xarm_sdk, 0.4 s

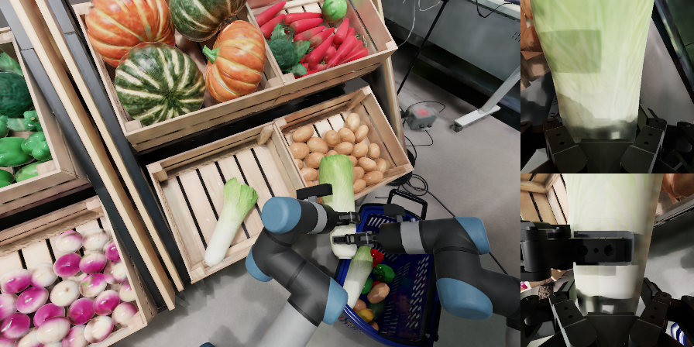R 423 7 589, 10 77 -63, 35 -62 -70, 69. L 472 7 607, 35 -65 -67, -11 -74 66, 68. Camera 128 195 1267, 59 9 -81, 14 -99 -1
right.set_servo_cartesian([423.0, 7.3, 588.8, -131.9, -19.4, 9.0])
right.set_gripper_position(693)
left.set_servo_cartesian([472.3, 7.2, 607.2, 135.3, -19.6, 9.8])
left.set_gripper_position(680)

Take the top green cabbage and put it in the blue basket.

right.set_servo_cartesian([421.0, 8.0, 587.8, -131.9, -19.0, 9.1])
right.set_gripper_position(293)
left.set_gripper_position(848)
